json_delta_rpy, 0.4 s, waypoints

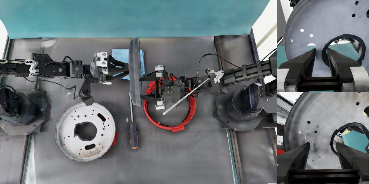R 23 -25 218, 0 100 -6, 82 3 57, 47. L 62 1 292, -1 -100 0, 0 0 -100, 19. Camera -263 -14 958, 34 -2 -94, -2 -100 1

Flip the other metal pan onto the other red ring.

{"right": {"position": {"x": 2.3, "y": 16.4, "z": -0.3}, "rotation": {"roll": 0.2, "pitch": -0.5, "yaw": -0.6}, "grip": 0.69}, "left": {"position": {"x": 0.2, "y": 0.0, "z": 0.0}, "grip": 0.00}}
